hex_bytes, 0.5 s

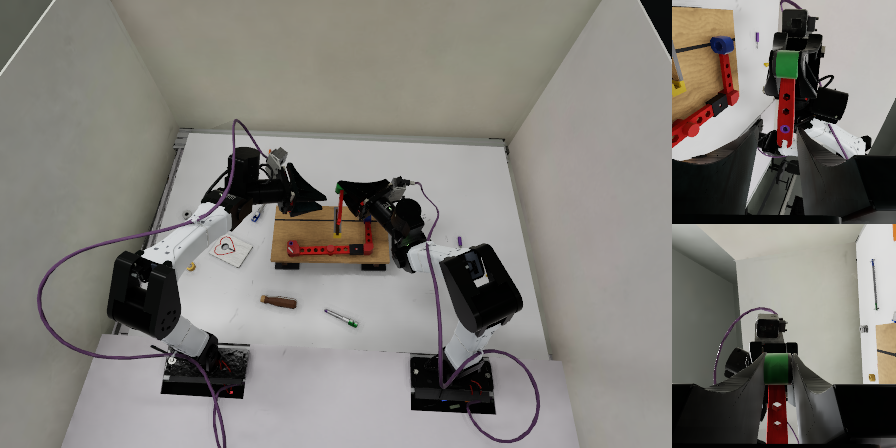R 20 759 511, -63 -6 77, -17 98 -6, 23. L -42 745 461, 89 34 29, 33 -94 7, 35. Camera 984, 0 88 47, 100 0 0

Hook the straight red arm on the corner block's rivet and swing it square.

7F781284C80A7E180AE017FE84080B7D57F283994A
